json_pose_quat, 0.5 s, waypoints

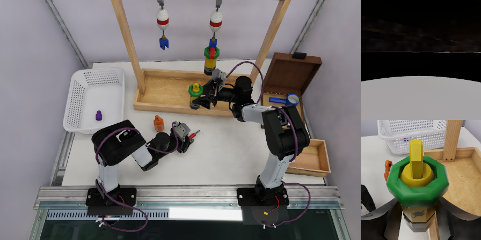R 374 -41 182, 17 99 1, 99 -17 -2, 44. L 258 -15 26, 61 -75 -25, 78 63 -1, 40. Camera -180 3 948, 50 2 -87, 0 -100 -2
{"right": {"position": [0.374, -0.041, 0.182], "rotation": [0.462, -0.542, -0.449, -0.540], "gripper": 0.044}, "left": {"position": [0.258, -0.015, 0.026], "rotation": [0.550, 0.340, 0.715, -0.266], "gripper": 0.040}}

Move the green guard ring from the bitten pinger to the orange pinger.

{"right": {"gripper": 0.030}, "left": {"position": [0.319, 0.030, 0.189], "rotation": [0.434, 0.532, 0.615, -0.389], "gripper": 0.078}}
